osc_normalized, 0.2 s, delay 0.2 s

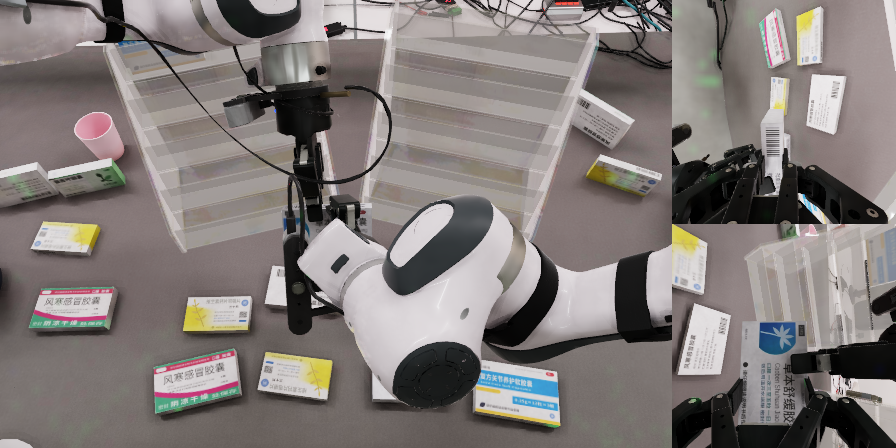R 323 25 202, 74 25 -62, 64 1 77, 69. L 348 52 222, -64 -8 -76, 77 -2 -64, 22. Camera -23 2 799, 52 3 -86, 0 -100 -4

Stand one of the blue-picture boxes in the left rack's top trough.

[-0.001, 0.006, -0.002, 0.014, 0.001, -0.016, -0.99, 0.000, 0.000, 0.000, -0.004, -0.001, -0.004, 0.52]
